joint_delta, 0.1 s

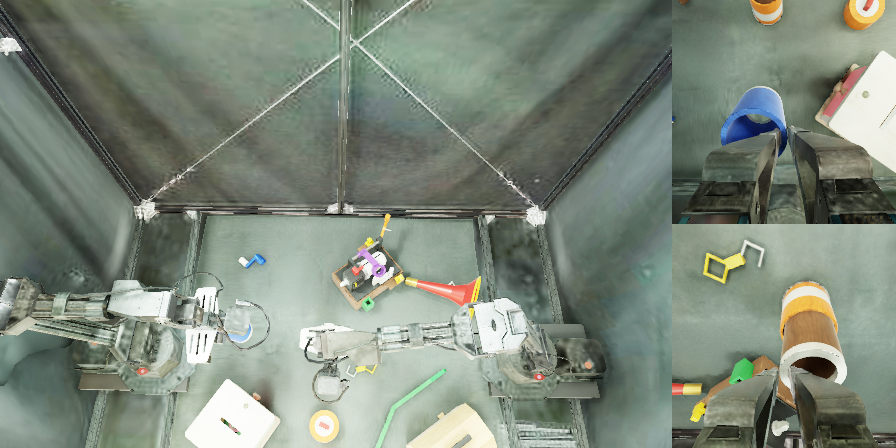R joints 4 29 -19 -16 86 -80, 30 6 134, 29 -7 -95, 8 100 -5, 7. L joints -1 -40 36 0 76 -1, 1 253 237, -1 -29 -96, -100 0 1, 4. Camera -229 12 1245, 45 0 -89, 2 -100 1

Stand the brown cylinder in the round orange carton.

R496500507503495497493 L500500500500500500496
